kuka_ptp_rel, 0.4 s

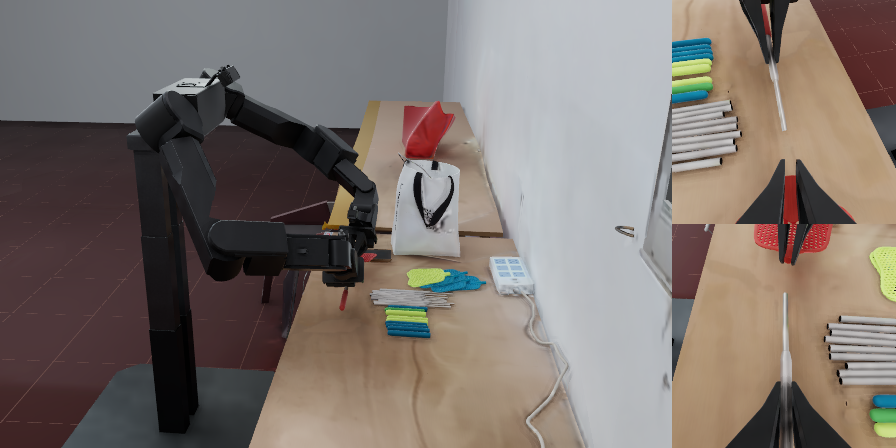R joints -39 38 50 -73 -25 64 16, 423 -149 70, 4 70 -71, 100 1 7, 8. L joints 58 -22 -87 64 37 -49 -2, 425 -13 76, -13 -79 -61, -98 18 -3, 8. Camera 573 -1763 821, -10 93 -34, 99 11 0

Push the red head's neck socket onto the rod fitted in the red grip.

R: GRIP(0.0)
L: PTP_REL {A1 0.12, A2 1.49, A3 -0.13, A4 -1.24, A5 0.11, A6 -0.57, A7 0.08}
L: GRIP(0.0)
